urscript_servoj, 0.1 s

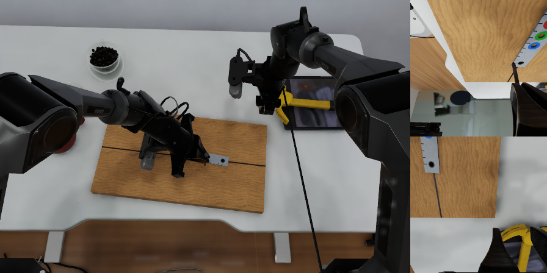R joints 18 134 -91 -3 54 -65, 424 -182 116, -2 -3 -100, 99 -12 -2, 44. L joints -34 134 -71 -72 34 -55, 286 -35 93, -12 -63 -77, 99 -14 -3, 3. Camera -10 -8 844, 42 -4 -91, -1 -100 4
servoj([0.3197, 2.3354, -1.5964, -0.0545, 0.9498, -1.1367]) # right
rq_move(142) # right
servoj([-0.5924, 2.3458, -1.2431, -1.2546, 0.5865, -0.9656]) # left
rq_move(246) # left

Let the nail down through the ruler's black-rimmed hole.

servoj([0.2959, 2.3266, -1.5898, -0.0313, 0.9327, -1.1740]) # right
rq_move(139) # right
servoj([-0.6299, 2.3823, -1.3306, -1.2199, 0.5519, -1.0475]) # left
rq_move(255) # left
